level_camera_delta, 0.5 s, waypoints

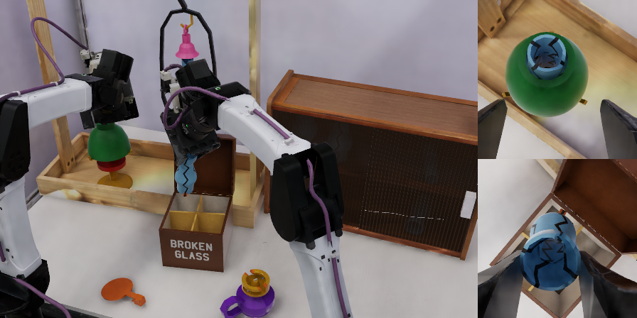R -111 636 970, -38 69 62, 85 -1 53, 43. L -313 647 1149, -29 50 81, 93 -5 36, 74. Camera 884, 0 55 83, 100 0 0

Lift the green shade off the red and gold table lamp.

R500500500500500500479 L495498506496500503499
